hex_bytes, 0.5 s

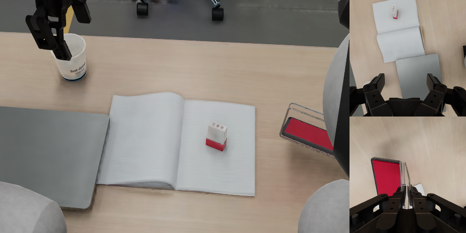R 281 729 506, -34 94 -5, -41 -19 -89, 6. L -155 589 589, 16 99 -2, -28 3 -96, 72. Camera 892, 0 81 59, 100 0 0

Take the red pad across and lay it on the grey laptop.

20A99F92E9787F0834FFDA027309A67E4A179E5502
